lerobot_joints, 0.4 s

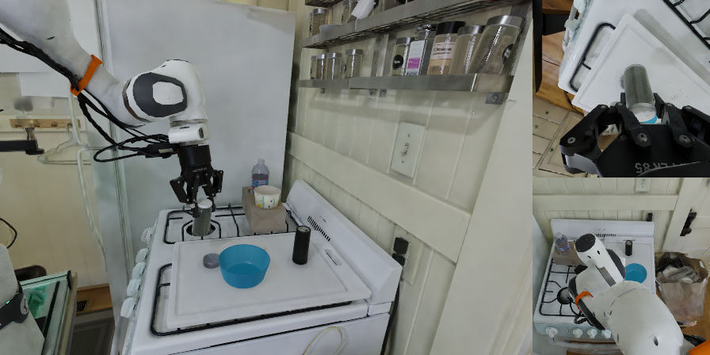R joints 1 -20 14 -150 -13 131 91, 410 62 197, 8 -23 -97, 93 36 -1, 42. Camera 246 -548 498, 46 83 -32, 88 -46 6
{"j1.pos": 1.5, "j2.pos": -19.7, "j3.pos": 13.7, "j4.pos": -149.8, "j5.pos": -12.7, "j6.pos": 131.0, "j7.pos": 90.7, "grip.pos": 49}

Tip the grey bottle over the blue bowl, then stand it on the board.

{"j1.pos": -1.3, "j2.pos": -13.8, "j3.pos": 24.9, "j4.pos": -153.0, "j5.pos": -28.7, "j6.pos": 135.8, "j7.pos": 112.2, "grip.pos": 3}
